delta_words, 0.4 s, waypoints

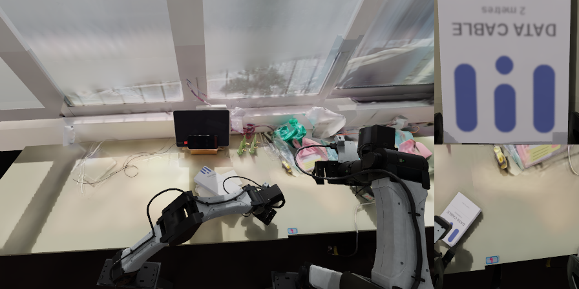R 362 520 314, 3 89 46, 100 -1 -5, 98. L 177 809 319, 23 93 28, 76 1 -65, 98. Camera 836, 0 76 65, 100 0 0

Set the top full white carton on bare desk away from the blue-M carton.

R right 1 up 1 near 1 tipleft 1 L left 9 up 63 away 2 tipaway 1 ccw 1 tipright 2 open 1
